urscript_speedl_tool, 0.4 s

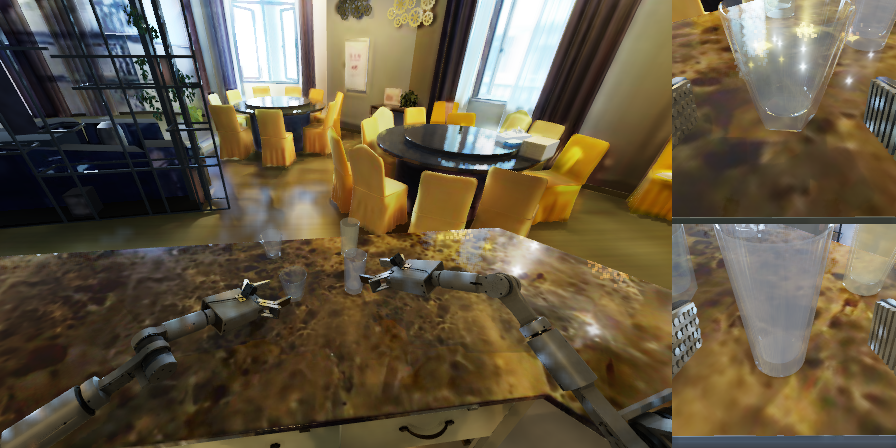R 106 532 589, -65 44 62, 69 0 73, 81. L -155 581 551, 62 34 71, 75 -1 -66, 81. Base. Camera 640, 1 54 84, 100 -1 0

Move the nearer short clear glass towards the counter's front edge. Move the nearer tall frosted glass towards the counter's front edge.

speedl(in_tool([0.005, -0.013, 0.094, 0.02, -0.01, -0.02]), a=5) # right
rq_move(0) # right
speedl(in_tool([-0.004, 0.002, 0.089, 0.01, -0.01, -0.01]), a=5) # left
rq_move(0) # left
set_base([0.000, 0.000, 0.000])
